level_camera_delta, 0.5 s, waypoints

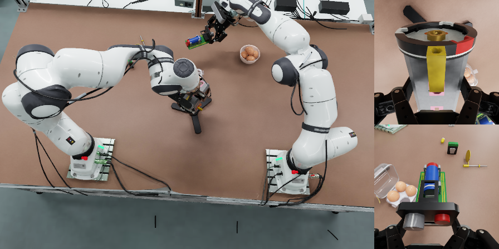R 129 1096 946, -62 75 -22, -35 -2 94, 78. L 46 1038 555, 14 96 23, -82 -2 57, 75. Camera 1276, 1 93 36, 100 -1 0

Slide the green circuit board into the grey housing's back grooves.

R564486436498472497460 L490526489494502503460
